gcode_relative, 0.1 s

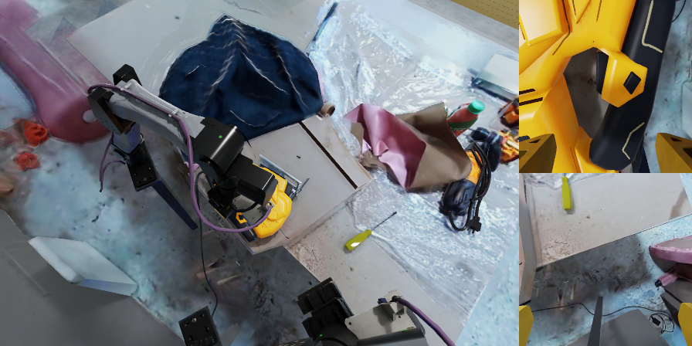R 269 -355 316, 47 0 -88, 1 -100 1, 93. L 223 -30 159, 6 -2 -100, -95 -32 -5, 61. Camera 164 -263 776, 21 40 -89, 89 -46 0

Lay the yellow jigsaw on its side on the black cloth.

T2 G91 G1 X-0.6 Y-2.4 Z-1.0 A0.1 B0.1 C-0.5 S60.9
